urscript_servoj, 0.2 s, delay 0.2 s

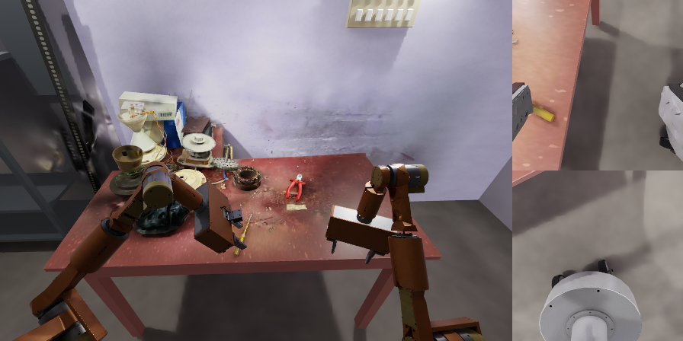R joints 151 -97 -74 -91 -11 131 22, 606 -260 139, 0 0 -100, -35 -94 0, 84. L joints 24 92 -62 -94 -44 96 14, 615 48 213, 11 -54 -83, -98 -18 -1, 59. Base. Head 0 38. Camera 205 2 747, 79 0 -61, 0 -100 0
servoj([2.6398, -1.6952, -1.2885, -1.5859, -0.1899, 2.2834, 0.3775]) # right
rq_move(0) # right
servoj([0.4161, 1.6099, -1.0779, -1.6488, -0.7615, 1.6840, 0.2399]) # left
rq_move(75) # left
set_base([0.000, 0.000, 0.0000])
set_head([0.0001, 0.6634])

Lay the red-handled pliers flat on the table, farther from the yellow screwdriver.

rq_move(76) # left
set_base([0.019, 0.003, 0.0000])
